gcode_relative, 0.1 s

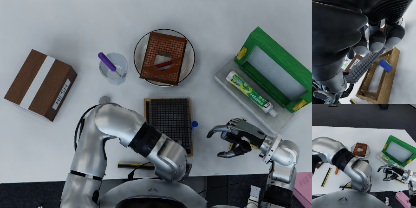R 177 -151 119, -43 82 -37, -85 -51 -15, 43, tips 3 -65 139, 2 -122 137, 13 -74 87, 27 -78 83, 40 -81 75. L 176 -57 91, 82 -29 -49, -49 6 -87, 21, tips -3 77 133, -5 112 132, 5 79 82, 19 82 79, 34 82 75. Camera 61 -6 947, 25 1 -97, 4 -100 0

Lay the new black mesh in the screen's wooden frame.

T1 G91 G1 X0.0 Y0.0 Z0.0 A0.0 B0.0 C0.0 S46.3
T2 G91 G1 X0.2 Y0.6 Z-6.2 A0.0 B0.0 C0.0 S0.0
